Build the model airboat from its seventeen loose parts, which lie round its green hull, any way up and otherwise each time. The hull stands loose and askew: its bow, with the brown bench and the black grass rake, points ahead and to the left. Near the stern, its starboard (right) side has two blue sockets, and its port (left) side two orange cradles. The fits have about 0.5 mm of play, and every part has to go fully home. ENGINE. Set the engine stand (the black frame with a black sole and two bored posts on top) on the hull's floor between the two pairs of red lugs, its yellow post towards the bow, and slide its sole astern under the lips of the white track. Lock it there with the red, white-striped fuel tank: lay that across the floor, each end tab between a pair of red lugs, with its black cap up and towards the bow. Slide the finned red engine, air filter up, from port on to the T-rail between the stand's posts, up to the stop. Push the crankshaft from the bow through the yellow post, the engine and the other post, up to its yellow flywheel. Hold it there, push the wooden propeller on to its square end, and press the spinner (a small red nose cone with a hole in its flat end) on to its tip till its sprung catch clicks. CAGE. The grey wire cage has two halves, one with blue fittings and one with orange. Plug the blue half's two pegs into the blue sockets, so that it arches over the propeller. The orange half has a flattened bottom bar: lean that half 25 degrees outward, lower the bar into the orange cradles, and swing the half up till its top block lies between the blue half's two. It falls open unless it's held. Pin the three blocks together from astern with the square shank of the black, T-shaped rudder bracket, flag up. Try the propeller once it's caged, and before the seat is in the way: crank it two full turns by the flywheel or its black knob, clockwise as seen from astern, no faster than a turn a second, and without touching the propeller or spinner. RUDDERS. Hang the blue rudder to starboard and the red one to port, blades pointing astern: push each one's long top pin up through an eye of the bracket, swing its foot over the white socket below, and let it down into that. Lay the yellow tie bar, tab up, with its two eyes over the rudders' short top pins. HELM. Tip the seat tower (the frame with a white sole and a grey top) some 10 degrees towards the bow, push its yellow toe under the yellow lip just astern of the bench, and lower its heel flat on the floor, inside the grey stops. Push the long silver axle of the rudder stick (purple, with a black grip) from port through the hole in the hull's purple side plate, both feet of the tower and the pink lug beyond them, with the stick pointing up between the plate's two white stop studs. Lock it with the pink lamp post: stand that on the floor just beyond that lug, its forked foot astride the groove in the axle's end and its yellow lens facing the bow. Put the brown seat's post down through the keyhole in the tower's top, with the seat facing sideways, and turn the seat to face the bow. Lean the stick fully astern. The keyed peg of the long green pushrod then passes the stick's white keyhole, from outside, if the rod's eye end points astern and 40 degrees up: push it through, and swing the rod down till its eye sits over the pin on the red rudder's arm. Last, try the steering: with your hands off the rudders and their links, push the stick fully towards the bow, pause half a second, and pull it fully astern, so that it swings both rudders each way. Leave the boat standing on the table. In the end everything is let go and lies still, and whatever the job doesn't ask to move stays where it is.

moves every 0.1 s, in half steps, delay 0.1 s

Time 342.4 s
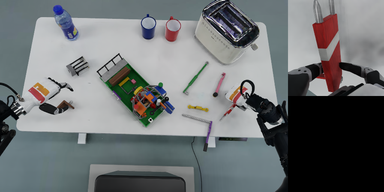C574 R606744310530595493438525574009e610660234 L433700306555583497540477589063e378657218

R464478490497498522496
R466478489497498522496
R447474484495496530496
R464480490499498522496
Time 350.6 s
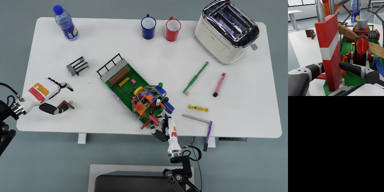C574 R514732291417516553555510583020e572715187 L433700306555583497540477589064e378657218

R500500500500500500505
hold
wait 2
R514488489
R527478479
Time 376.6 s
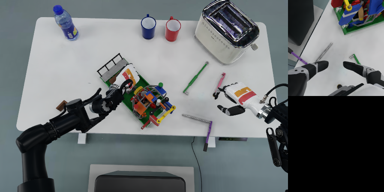C574 R572700301447585499466480592023e618669209 L487731337473587541577494563041e423668264

L500500500
L500500500
hold
hold
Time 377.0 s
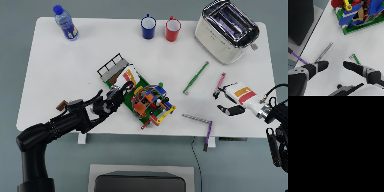C574 R572700301447585499466480592023e618669209 L487732337472587541577494563041e423667265

hold
L500502498500500500521
L500502500500500500521
L500502500500500500517
L500500500500500500505
hold
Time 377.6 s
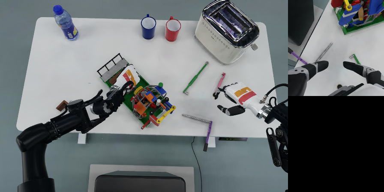C574 R572700301447585499466480592023e618669210 L487732337472587541577495563050e423666265

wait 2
R499522484498488492507 L504486494
R501546468495476484507 L509474488
R502556462493472480505 L507460486
R502554462493472480500 L503458486500498496500
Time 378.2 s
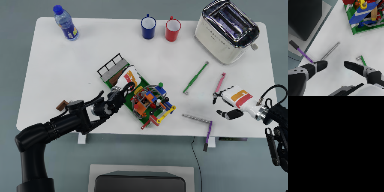C574 R572706296454588492454485588027e618668210 L488729334472587541578495563050e422665265

R500550464495474480500 L475460481493496484500
R501550466495476482500 L447464476489492476500
R499532478497484488500 L443478486491492482500
R499532478495482488500 L443484484489492482500
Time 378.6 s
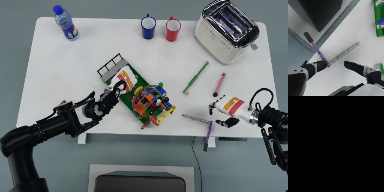C574 R573718288470593481438496578027e618667212 L483721330482592535574490566050e412661261

R499542470495476484500e501484514 L441478475487492475500
R497534478495482488500e501482512 L445482484491492482500
R501532478497482486500 L441484483489490482500
R501540472497478484500 L441478475485492475500
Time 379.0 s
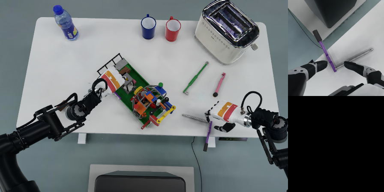C574 R573725284483595475427505568027e618665214 L475717325496596526570484570050e401659254

R497532476495484488500 L443484484489492482500
R495532476495482488500 L441484485491490484500
R499542470495476484500e499484518 L443476474487492477500
R499532474497482488500 L445484482489492482500
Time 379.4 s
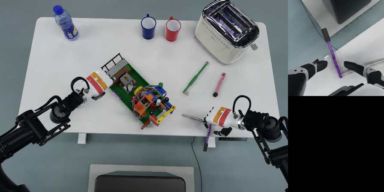C574 R573734277496595470419515557027e617665216 L465713320511598517564480574051e393657246

R499530478497482488500 L441484483489490482500e464496452
R501542472497476484500 L441478473487492475500
R497534476495482488500 L443492478489492484500
R495532476495482488500 L441490481489490484500
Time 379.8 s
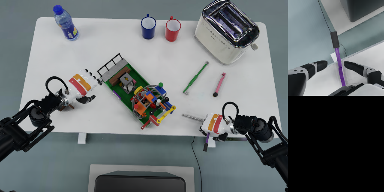C574 R573741272509594468414524546027e617663219 L454709316523597511557478579051e386655237

R497542470495476484500 L443476474487492475500
R495534474497482488500e493490522 L447486482489492482500
R494512492500494496500e497480516 L445488484491492486500
L451482480489492482500
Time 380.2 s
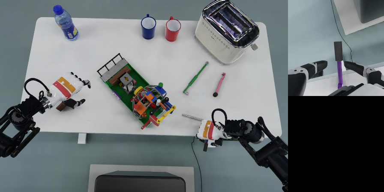C574 R573747267520592467412532536027e616663222 L447705312538592503551476583051e382652230

R500496504 L445484484489490482500
L466490491494494490500
Re497480512 L472494493496496494500
Re497476514 L475490489496496492500
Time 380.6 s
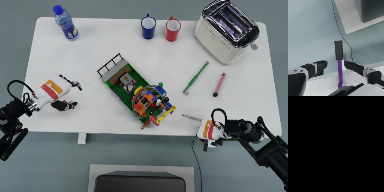C574 R573747268520592468412531536027e616661223 L440703310546589500545476586051e380650225

R502498504 L472492491496496492500
L476492493496496492500
L482494495498496494500
L484496495498498496500
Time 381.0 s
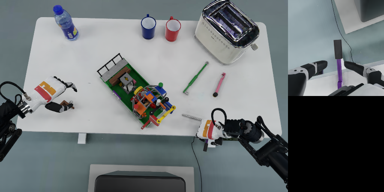C574 R573746268520593468412532536027e615659224 L436701308551586498542476587051e380649223

Re497480512 L486496497498498496500
Re497478512 L484494497498498496500
R504498502 L486494495498498496500
L488496497
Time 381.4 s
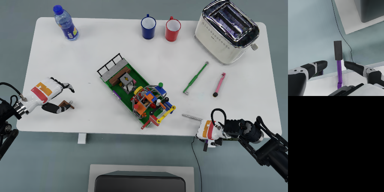C574 R573746268520593468412531536027e615657225 L434700306554584497541476588051e379648222

L492498500
L494500500
hold
hold
